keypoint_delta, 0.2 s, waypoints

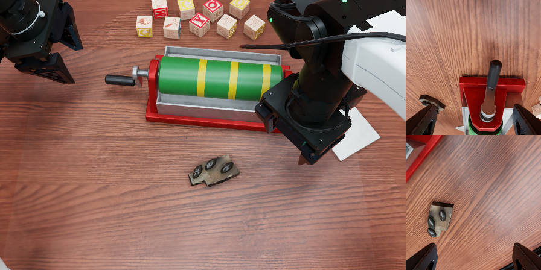R 119 570 250, -12 99 -10, 66 1 -75, 60. L -209 577 397, 37 93 -4, 8 1 100, 61. Camera 715, 0 91 42, 100 0 0

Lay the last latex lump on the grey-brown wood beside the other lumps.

R506499492502503499508499492 L500501501501499502501498493
